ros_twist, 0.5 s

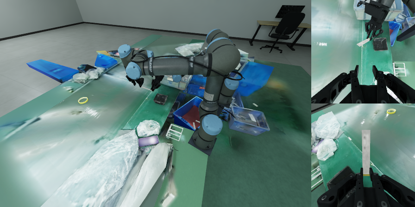R 596 121 116, 17 58 -80, 89 -43 -12, 23. L 586 315 283, 10 -31 -94, -98 -21 -3, 48. Camera 28 829 803, 43 -58 -70, -80 -60 0

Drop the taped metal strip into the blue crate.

right_twist: {linear: {x: 0.043, y: 0.075, z: 0.008}, angular: {x: 0.17, y: -0.25, z: 0.56}}
right_gripper: {position: 0.022}
left_twist: {linear: {x: 0.077, y: -0.054, z: -0.098}, angular: {x: 0.05, y: 0.05, z: -0.47}}
left_gripper: {position: 0.048}
